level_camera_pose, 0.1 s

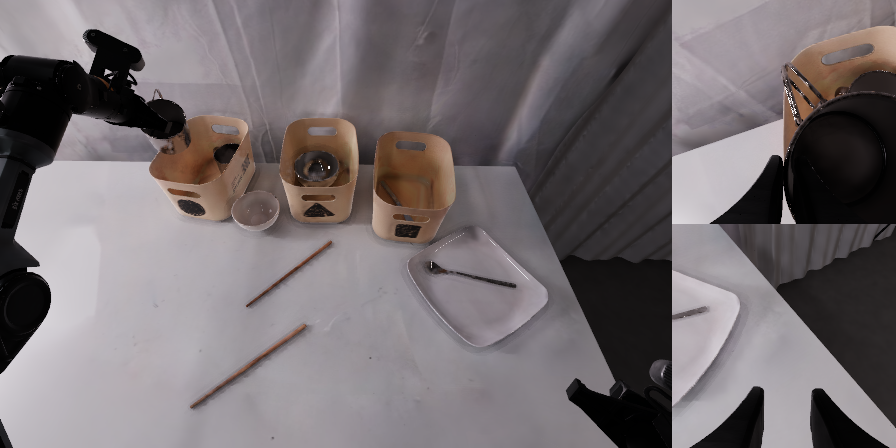R 363 433 62, 47 63 61, 80 -2 -60, 25. L -364 340 523, -12 65 75, 90 39 -20, 5. Camera 638, 0 80 61, 100 0 0
R591608266547563561580498440025 L409585381488565575590539480005

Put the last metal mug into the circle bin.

R591608265547563561580498440026 L410593393484558580585550481000
